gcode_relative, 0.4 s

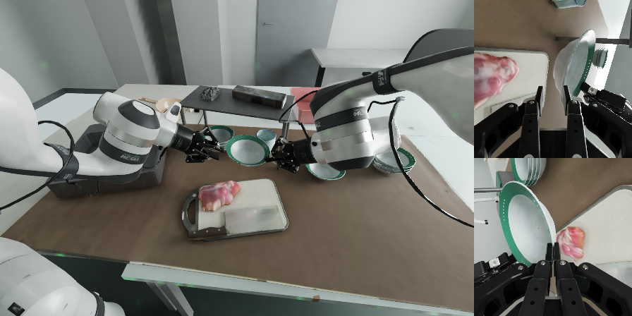R 450 -32 177, 35 74 -57, -24 -52 -82, 5. L 436 137 199, 32 -71 -63, 26 -57 78, 30. Camera -73 3 623, 75 11 -65, 12 -99 -2

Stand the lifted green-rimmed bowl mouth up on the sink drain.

T1 G91 G1 X-0.3 Y0.4 Z0.3 A0.0 B0.0 C0.0 S0.0
T2 G91 G1 X0.0 Y0.0 Z0.0 A0.0 B0.0 C0.0 S29.8
